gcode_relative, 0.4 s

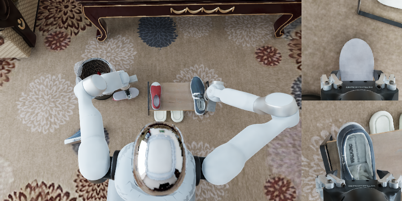R 442 -300 185, 24 8 -97, 10 99 11, 92. L 511 179 39, 2 -6 -100, -94 -34 0, 74. Camera -4 26 1546, 30 0 -96, 2 -100 1

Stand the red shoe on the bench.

T1 G91 G1 X-18.8 Y-4.4 Z75.5 A1.2 B1.4 C-1.9 S100.8
T2 G91 G1 X-26.3 Y-17.9 Z73.4 A-0.7 B1.2 C5.6 S33.3
